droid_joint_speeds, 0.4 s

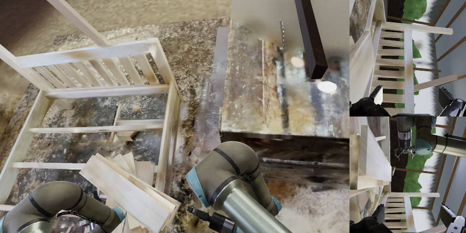R joints 124 6 106 -115 66 -94, 302 191 -306, 53 85 7, -13 0 99, 87. L joints 129 4 91 -105 114 -99, 483 728 -298, 96 25 15, -17 6 98, 87. Camera 13 11 861, 58 13 -80, -10 -97 -23

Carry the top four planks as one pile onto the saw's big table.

[0.20, 0.08, -0.17, 0.10, 0.31, 0.00, 0.00, 0.13, 0.10, -0.23, 0.13, 0.28, -0.01, 0.00]
